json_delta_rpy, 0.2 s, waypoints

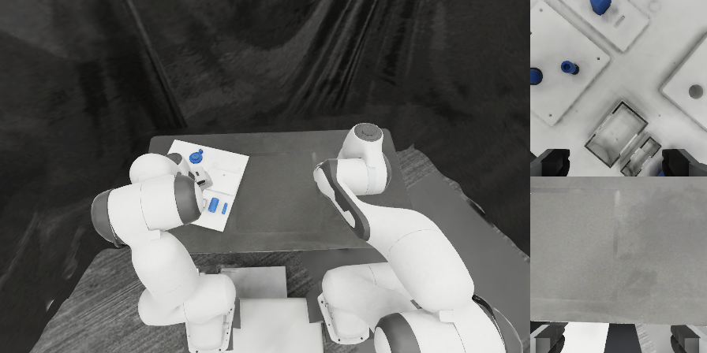R 334 -243 316, 2 1 -100, -1 -100 -1, 78. L 434 320 79, -1 0 -100, 36 -93 0, 67. Camera -95 38 1197, 47 -3 -88, -7 -100 -1

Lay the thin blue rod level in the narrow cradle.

{"left": {"position": {"x": -20.5, "y": -40.6, "z": 3.8}, "rotation": {"roll": 0.3, "pitch": -0.5, "yaw": 13.5}, "grip": 0.87}}
